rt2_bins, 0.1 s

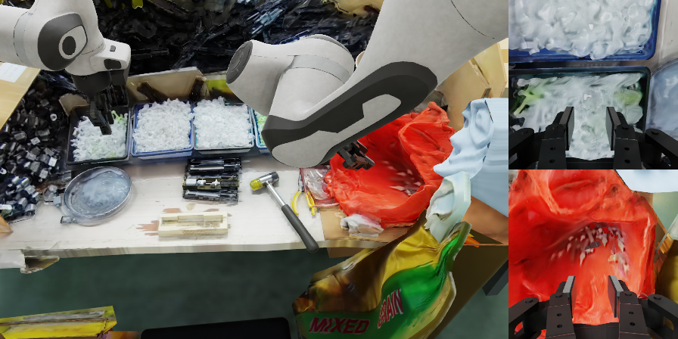R 437 -254 153, 7 -69 -72, -99 -10 0, 30. L 653 274 100, 0 2 -100, -100 0 0, 30. Camera -124 -13 727, 69 -4 -72, -8 -100 -2

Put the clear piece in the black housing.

0 128 128 128 128 128 128 165 128 128 127 128 128 128 166
